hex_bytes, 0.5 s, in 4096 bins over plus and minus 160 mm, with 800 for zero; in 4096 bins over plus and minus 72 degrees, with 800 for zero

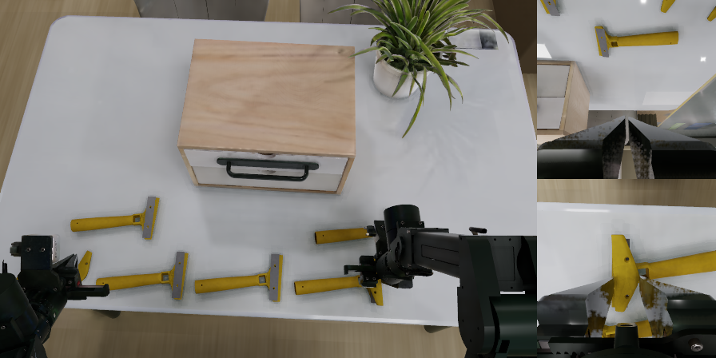R 219 927 167, -11 99 -3, -99 -11 3, 29. L -332 734 162, 1 67 75, -100 -1 1, 3. Camera 969, 0 92 39, 100 1 0

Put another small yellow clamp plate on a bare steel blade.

7FB7F78307FF8007FDC86800800800800800800F6E
